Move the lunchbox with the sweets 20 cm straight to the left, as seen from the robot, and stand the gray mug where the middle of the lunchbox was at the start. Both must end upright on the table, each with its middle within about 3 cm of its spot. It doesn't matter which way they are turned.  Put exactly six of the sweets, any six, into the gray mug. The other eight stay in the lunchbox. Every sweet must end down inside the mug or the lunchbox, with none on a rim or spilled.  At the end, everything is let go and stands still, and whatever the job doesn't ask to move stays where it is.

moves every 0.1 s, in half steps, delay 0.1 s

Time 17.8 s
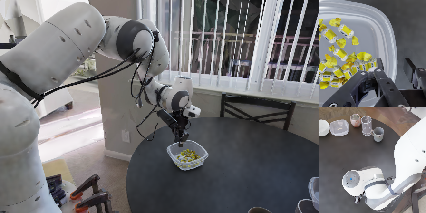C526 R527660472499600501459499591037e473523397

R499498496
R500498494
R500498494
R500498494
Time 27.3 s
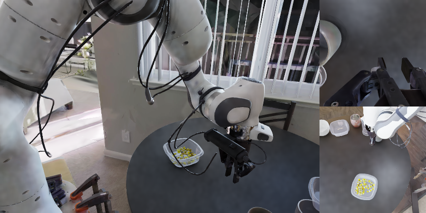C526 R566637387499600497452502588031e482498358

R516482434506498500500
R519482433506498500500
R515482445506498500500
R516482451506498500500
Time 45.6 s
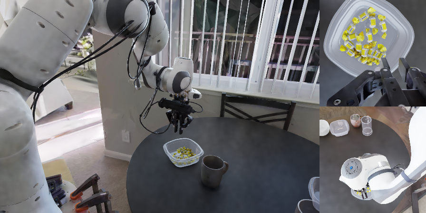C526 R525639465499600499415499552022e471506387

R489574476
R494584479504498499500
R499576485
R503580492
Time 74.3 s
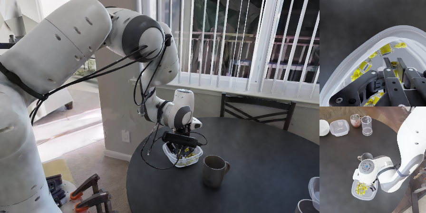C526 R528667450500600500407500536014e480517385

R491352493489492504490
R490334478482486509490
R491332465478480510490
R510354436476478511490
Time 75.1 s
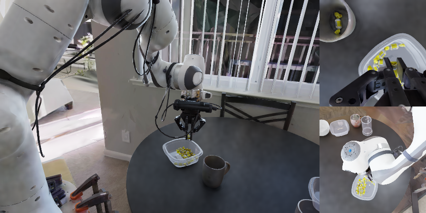C526 R536632441499598483403503523014e473500378

R546490414486484509490
R549492420492490507490
R550494423497492508490
R550498423498494507490
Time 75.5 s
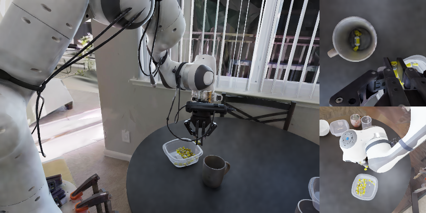C526 R545631429498597477402502518014e475500374

R552502423498494507490
R551506425498496505490
R540534448500496504490
R527560470500496504490
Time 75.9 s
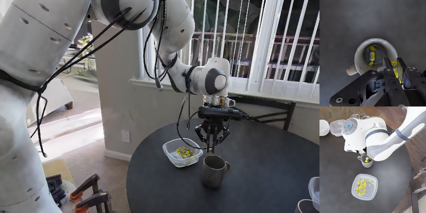C526 R554631416497597476402502518014e478500371

R519574488501494504490
R511578500501494504490
R508568505501494504490
R507552508
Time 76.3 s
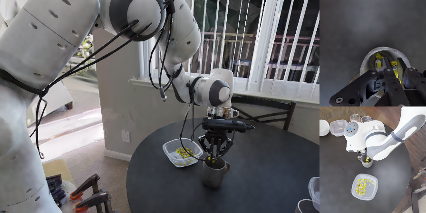C526 R556641413497597475401501517014e482506371

R507540508
R505530507
R504524505
R504520505
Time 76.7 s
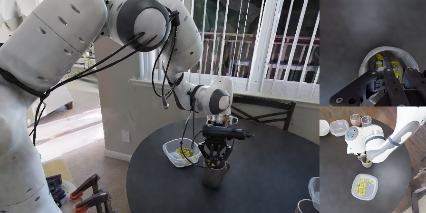C526 R556648414496597475401500516014e485510372

R504518505
R503518503
R501518504
R501514504
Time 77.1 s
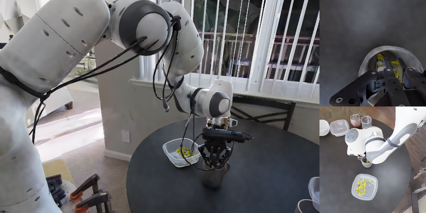C526 R557650414496597475401500516014e486512373

R501508504
R503504503
hold
hold
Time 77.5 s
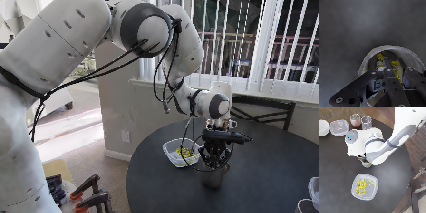C526 R557652414496597475401500516014e486513373

hold
hold
R500482504501498502514
R500464506501498502513
R499428513501498502513
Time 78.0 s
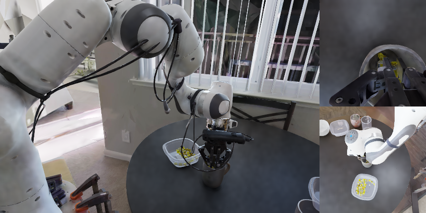C526 R557651415497597476401501516018e486513373

R494394517501498502505
R475392535506494504500
R456406553510490505500
R440430561514490508500
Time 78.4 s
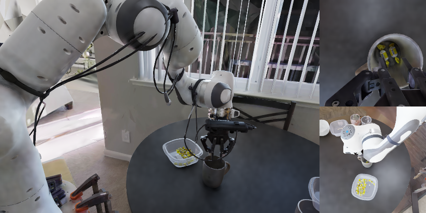C526 R560641420500597477401503514027e484509373

R425460563514488508500
R420480565514488508500
R422492566515488507500
R424498570517488506500
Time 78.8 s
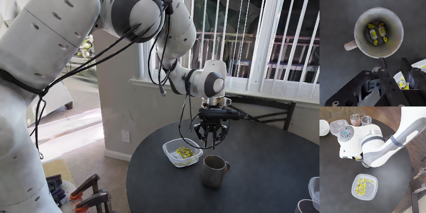C526 R554635431501599483400502508027e481505374

R426498571517486506500
R428498570517486506500
R429498572517486504500
R431498571519488504500
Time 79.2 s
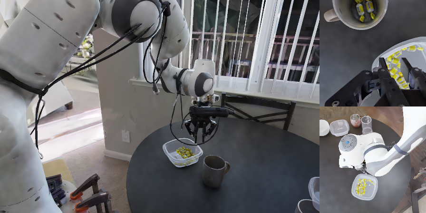C526 R545636444501600490400501501027e479505376

R434500568517488504500
R448500548513492506500
R455500539508494505500
R462502534507498506500
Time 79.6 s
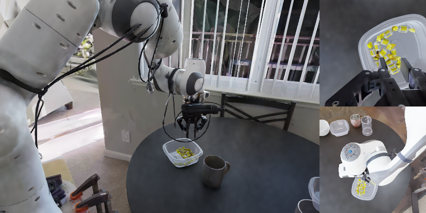C526 R538637454502600496400502495027e478505378

R463502533507500506500
R465502532505500507500
R471500530504502505500
R474500527504504505500
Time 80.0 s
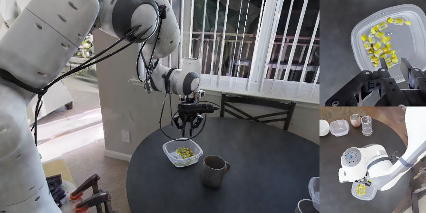C526 R534638458502600498400501492027e477506380

R478498526504504505500
R480498525504504505500
R481500524504504505500
R481500524504506505500
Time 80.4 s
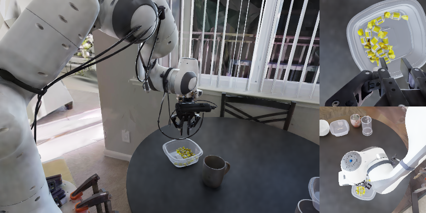C526 R532638461502600498400502492027e476506381

R484500519504506505500
R486498514504506505500
R489498511502504506500
R490496508502504506500
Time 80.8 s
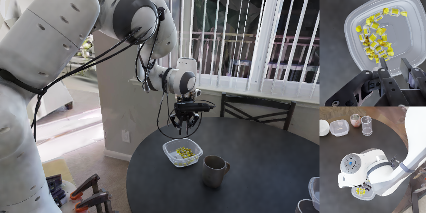C526 R531638462502600498400502492027e476507382

R490496508502504506500
R489496506502504506500
R489496506502504506500
R488496507502504506500
R488496507502504506500
R488496507502504506500
R488496507502504506500
R488496507502504506500
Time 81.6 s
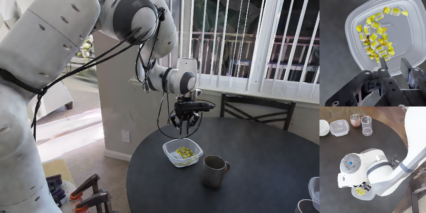C526 R531638463502600499400502492027e476507382

R491498504501504504500
R494498500
R497498497
R497498497
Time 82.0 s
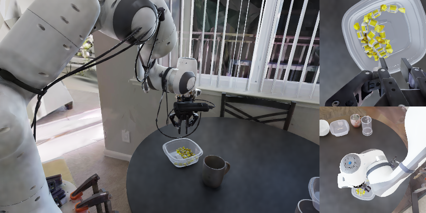C526 R530638464500600500400500494027e476507382

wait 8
R500520489500486500500
R502540482500474500500
R503560475500460500500
R506572472502454499500
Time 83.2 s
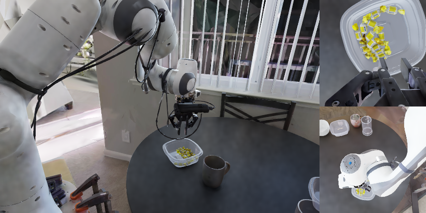C526 R530640463499600499401499489027e477508382

R509578477504450499500
R508578482504450499500
R507580489503458497500
R507576497505468496500
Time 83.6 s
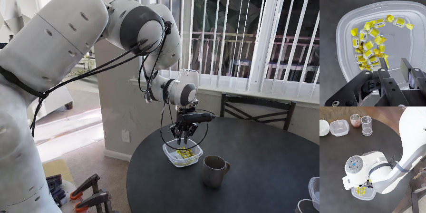C526 R530651458498600497405497468027e481513382

R510568503505478496500
R514554508505482496500
R518546508504486494500
R521540509504490494500
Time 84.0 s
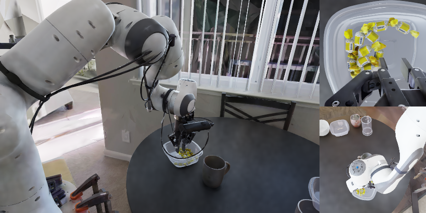C526 R528660457497600498408496460027e483518382

R520536507503492492500
R520532507503492492500
R520532507503492492500
R520530507502492493500
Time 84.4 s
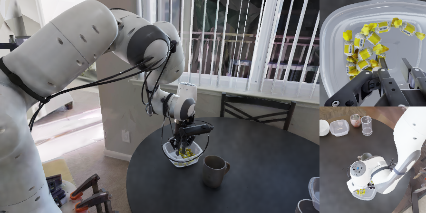C526 R528664457496600499409496460027e484521383

R518530508502492493500
R518526508502492493500
R518522508502490493500
R515518507502490493500
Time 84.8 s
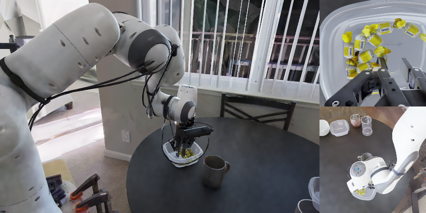C526 R529666457496600499408496460027e485523383

R515520505502490493500
R515520505502492493500
R515518505502492493500
R515518505502492493500
R515518505502492493500
R515518505502492493500
R515518505502492493500
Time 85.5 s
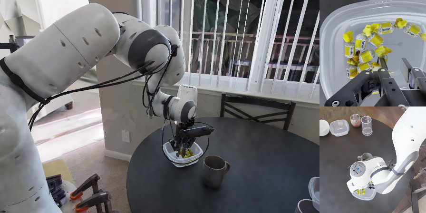C526 R529666457497600499409496459027e485523383

R512518504502492493500
R508518503500494496500
R507518502
R506518500
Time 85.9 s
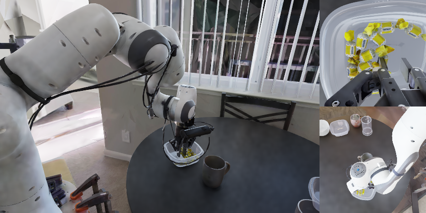C526 R530666458499600499410498457027e485523384

R504518500
R504518500
R504516500
R504516500
R504516500
R504518500
R504518500
R504516500
R504518499502498499473
R504518499502500499473
R501518497500500500476
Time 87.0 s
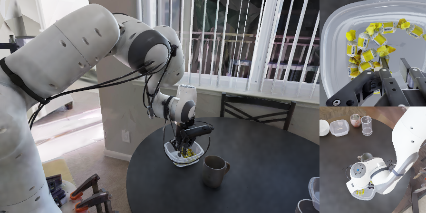C526 R531666458500600500410500457019e485524384

R493518494498498501486
R488518492498498501495
R486518490
R486518490
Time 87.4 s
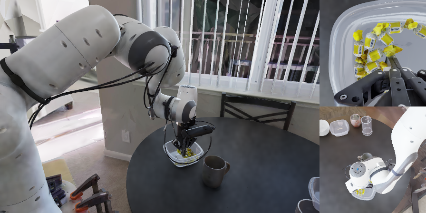C526 R533666459501600500410501457000e485524384

R486518490
R486518490
R486518490
R486518490
R486518490
R486518490
R486518490
R486518490
R486500490499500503527
R486482490499500503527
R486462490497512503524
R486440490497526503515
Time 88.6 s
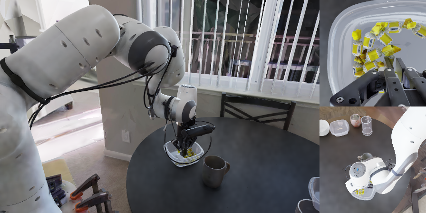C526 R533666459501600500410501457017e485524384

R485420489497540503506
R482404487497546503500
R477398485497550503500
R475398480495552504500
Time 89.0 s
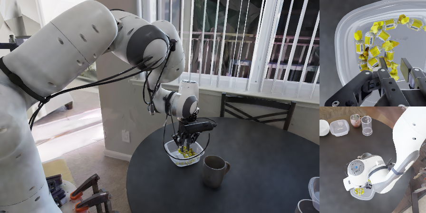C526 R534659461501600501404502472028e483520384

R474400478495552504500
R476402475495552504500
R481406494495546504500
R484408515495540504500
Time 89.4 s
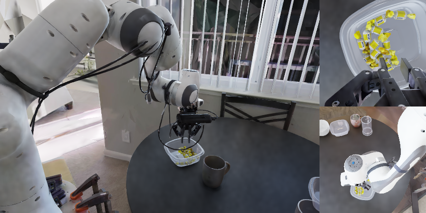C526 R534648462501600502400501496028e480513383

R483430511495528504500
R484452504495518504500
R487472494495510504500
R489480487495508504500
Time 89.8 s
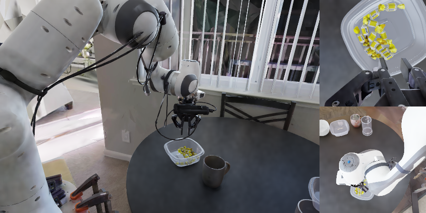C526 R534640465501600501400501507028e477509383

R491482486497506503500
R489482489497506503500
R488482490497506503500
R486482492497506503500
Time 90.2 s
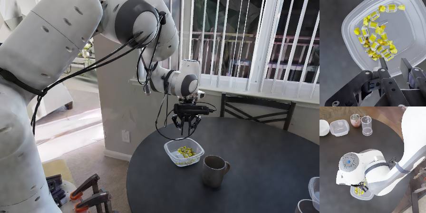C526 R534640464501600501400501508028e477509383

R486482492497506503500
R486480492497506503500
R488480490497506503500
R488480490497506503500
R488480490497506503500
R489496487497490503494
R489512483497476503494
R492528479497460503500
R493542477497452503500
R497550475499448503500
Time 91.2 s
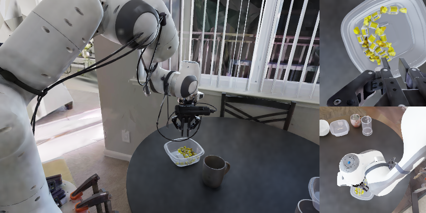C526 R533642463500600500400500497021e477510383

R501552480501448502500
R502550489503446501500
R502550493504446500500
R502556499504456500500
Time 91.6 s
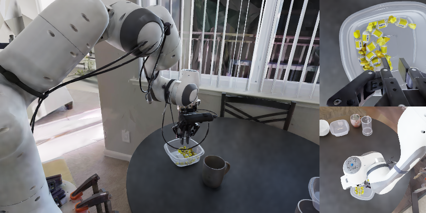C526 R533651459500600497404499471021e480514383

R501558504505468502500
R503554507505478502500
R504542511504484500500
R507534512504488500500
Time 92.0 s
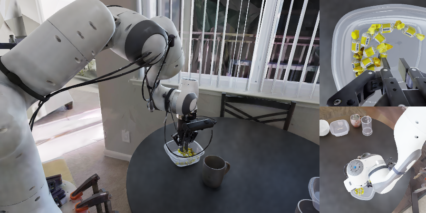C526 R532660458499600497410498457021e483519384

R507528512504492500500
R506522511504494499500
R506520511504496499500
R506518511
